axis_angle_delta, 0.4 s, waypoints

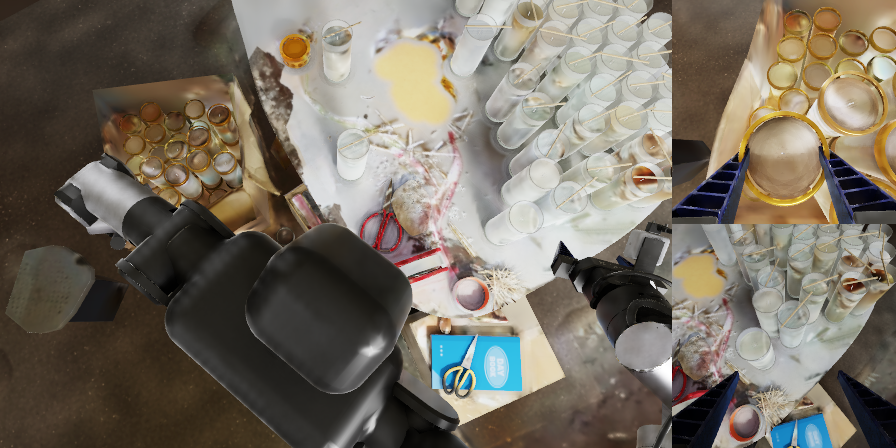R 429 -323 293, 65 28 -70, 40 -92 0, 102. L -27 692 -213, 23 58 -78, 93 -38 0, 67. Camera 60 -39 1023, 17 14 -98, 62 -79 0

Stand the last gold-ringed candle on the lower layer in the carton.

right position: 0.0 0.0 0.0; gripper: 10.3
left position: 1.5 -0.7 -1.6; rotation: -0.83 0.51 0.22 0.1; gripper: 2.6
